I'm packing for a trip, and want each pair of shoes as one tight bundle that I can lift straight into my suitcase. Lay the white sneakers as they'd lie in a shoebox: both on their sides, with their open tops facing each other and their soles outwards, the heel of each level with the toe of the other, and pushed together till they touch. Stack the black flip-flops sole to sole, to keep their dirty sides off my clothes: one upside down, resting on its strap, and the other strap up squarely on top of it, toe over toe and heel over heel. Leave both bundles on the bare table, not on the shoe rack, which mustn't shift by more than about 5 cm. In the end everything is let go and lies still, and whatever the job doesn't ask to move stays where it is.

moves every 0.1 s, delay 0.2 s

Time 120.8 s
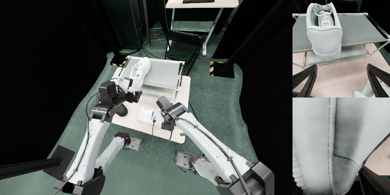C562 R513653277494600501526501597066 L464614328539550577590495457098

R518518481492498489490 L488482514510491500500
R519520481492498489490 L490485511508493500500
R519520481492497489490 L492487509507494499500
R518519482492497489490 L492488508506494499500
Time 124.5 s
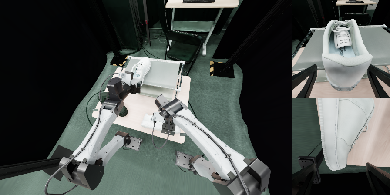C562 R516645274502600494525505597097 L464616343530539587594501467098

R504486497 L503511504
R503487498 L503512503
R503490499 L502511502
R503493499 L502512503
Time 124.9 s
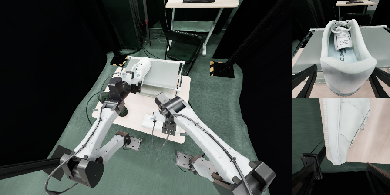C562 R516640274503600494525506597097 L464617345530539587595501467098

R503497499 L503514505
R502498500 L503515506
R502498501 L503514504
R502498501 L502511501
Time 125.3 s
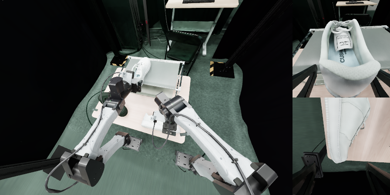C562 R516640273503600493525506597097 L464618346530539587595501467098

R501498501 L502510500
R501499501 L502510499
L502511499
L501509499
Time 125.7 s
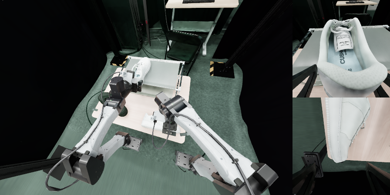C562 R516639273503600493525506597097 L465618347530539587595501467098

L500505500
hold
L500500501501500500460
L500501500501500500460
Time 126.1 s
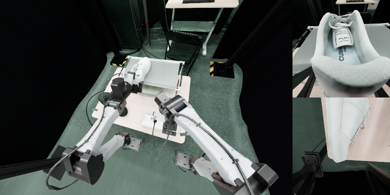C562 R516639273503600493525506597097 L465621346530539587595500468098

L499501500500500500460
L499501500500500500460
L499501500500500500460
L499495499
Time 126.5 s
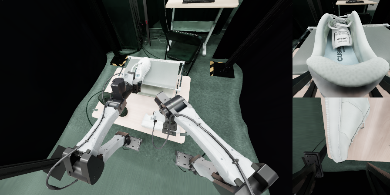C562 R516639273504600493525506597097 L465620346530539587595501467081

L499489497
L499476495
L498463492
L497449489
L496437487
L497442489505500499490
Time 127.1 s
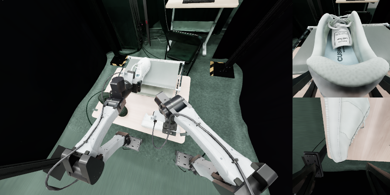C562 R517639273504600493525506597097 L465617345529545584595500467081

L498448493509500498490
L499455497512500497490
L500457500513500497490
L500455501514500497490
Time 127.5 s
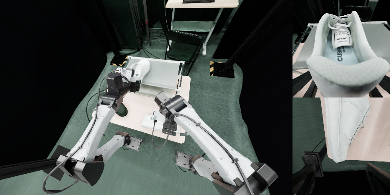C562 R517639273504600493525506597097 L464615342528550582595499467081

L500455502514500497490
L501456502514501497490
L501462504512501497490
L500475504509500498490
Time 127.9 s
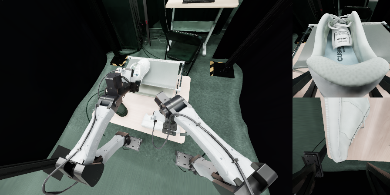C562 R517639273504600493525506597097 L464608342529545584595500468081

L500489505505500499490
L500500503
L500503502
L500504501
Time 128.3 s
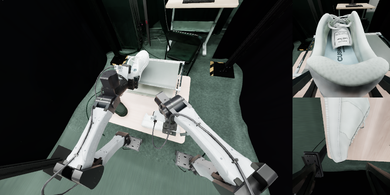C562 R517639273504600493525506597097 L464603343529539587595501468081

L501505501
L501505501
L501505501
L501506500
L501506500
L501506500
L501506500
R501497501499506503500 L501505500
R502494502499513507500 L501504500
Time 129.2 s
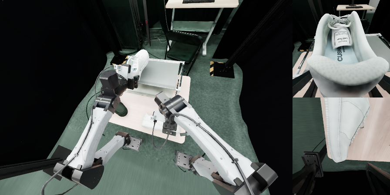C562 R517639273504600493525506597097 L464602343529538588595501468081

R502491503498519510500 L501502500
R502488503498523512500
R499485502498524514500
R498482501499524515500
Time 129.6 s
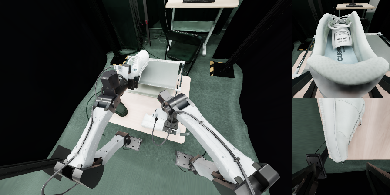C562 R519639275497599490542510590097 L464603343529539587595501468081

R498480501499524516500
R498480501499524516500
R499480502499524516500
R499480502499524516500
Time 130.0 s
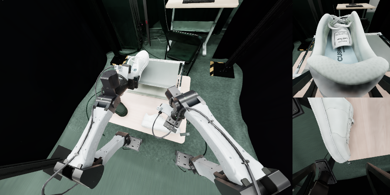C562 R520636276485598491559517579097 L464603343529539587595501468081

R499479503499524516500
R499479503499524516500
R499479504499524516500
R499478505499524517500
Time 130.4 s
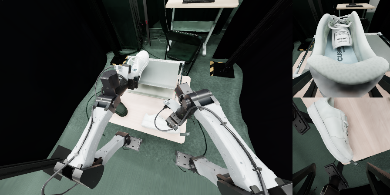C562 R522632278470595494576528559097 L464603343529539587595501468081

R500478506500524517500
R500478506500524517500
R501478506500523517500 L508497494500500498490
R502478506500523517500 L515493487500501495490
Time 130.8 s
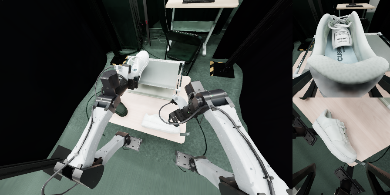C562 R524628280459591500583537541097 L464603343529539587595501468081

R502480506500521515500 L524489478500501493490
R501482505500518514500 L527484471500500490490
R500484504500516513500 L527480467501498489490
R499488502500511511500 L513484476501496492490
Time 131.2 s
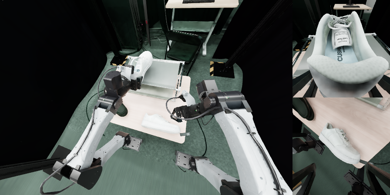C562 R527623282450586509585548521097 L472602339535538585593496463081

R500487502501511510500 L508488476499495492490
R501487502501511511500 L508491474498494491490
R503485503501513511500 L511491468497494489490
R501487502502510509500 L509491473498496491490
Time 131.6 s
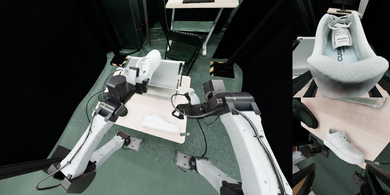C562 R529620283444582515583555506097 L482597329541534585591487461081

R501487503501510510500 L503492471498496490490
R502486503502511510500 L498495469497496490490
R505485504501514511500 L499496462496496489490
R502486503502510509500 L498496470497497491490
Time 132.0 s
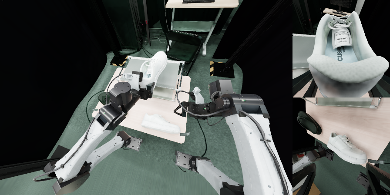C562 R531618285442579519580560497097 L487595320546531583588477459081

R502486503502510510500 L494499470496497490490
R503485504502511510500 L490504469495497490490
R507483505502514511500 L488507463494498490490
R503486503503510509500 L490505472496498493490
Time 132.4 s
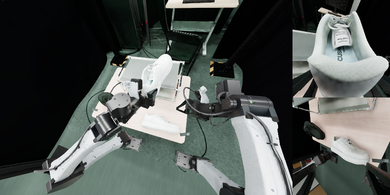C562 R534615286439575526574566485097 L490593306555526579582465455081

R505484503503511510500 L490506474495498493490
R507482504502514512500 L491510474494497493490
R508484504502513511500 L490513477495497495490
R509481505502515512500 L492515474495499494490
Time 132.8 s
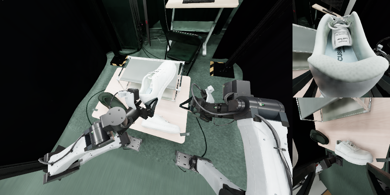C562 R537612287438571534566570474097 L492593293564523573574454450081

R511479505502516513500 L493517475494498494490
R516476506502519515500 L495522474494499496490
R518474506502521516500 L499525473493501498490
R510478505504514512500 L502529482494499501490
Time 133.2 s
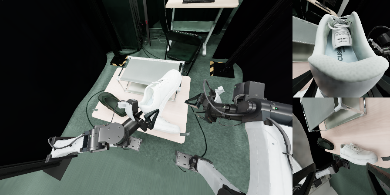C562 R543609289438565544551576460097 L494596280575521563562444445081

R502482503505507508500 L505533488494498504490
R496486502505502504500 L502525498497495505490
R496489501505500503500 L506522500498495506490
R497489501506500502500 L508519501499496506490
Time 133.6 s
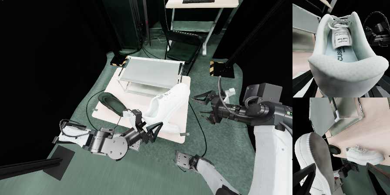C562 R545607290438562549542578454097 L498604273578526557559440446081

R497489501506499501500 L510520499499497505490
R498491500506499500500 L506516500500497504490
R499494500504500500500 L506512500500498504490
R500497500 L505508501500498503490
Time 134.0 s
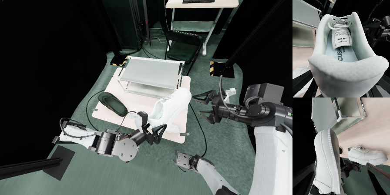C562 R545605290437559551541580456097 L502608272577530556561441447081

L506507501501498503490
L505508502501498503490
R500502500 L504508502501498503490
R500503500 L503508503501498503490
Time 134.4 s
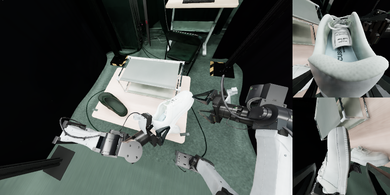C562 R544603290438558553541582459097 L506610270578532554560441447081

R500503500 L503508503501498503490
R500503500 L501507504502497503490
R500502500 L499507505502497503490
L496506506502496503490
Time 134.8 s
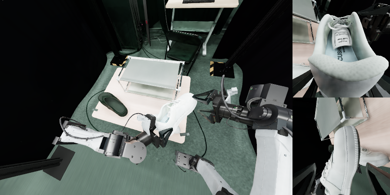C562 R545604290438558553540582459097 L508612269579533552560440446081

L495505507502496503490
L495504507502496503490
L495504507503496503490
L495504507503496503490
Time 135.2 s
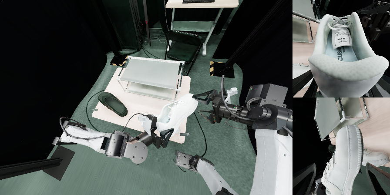C562 R545604290438558553540582459097 L509612268579533551559440446081

L495504507503496503490
L495504507503496503490
L495504506502496503490
L496503504502497503490
L497503502501499503490
L498502501
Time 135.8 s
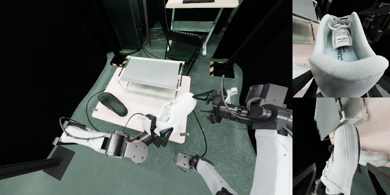C562 R545604290438558553540582459097 L508613270577533555562442447081

hold
hold
L501498499
L501497499
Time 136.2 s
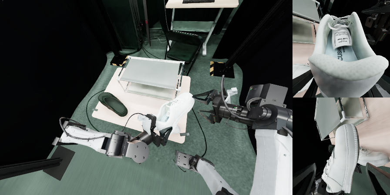C562 R545604290438558553540582459097 L507614270576534555564444447081

L501497499
L501498499
L501498498
L501497498
L501497498
R497504502 L501497498
R495508504499501501500 L500497499
R491516508499502502500 L500497499
R486519511500503501500 L500497499
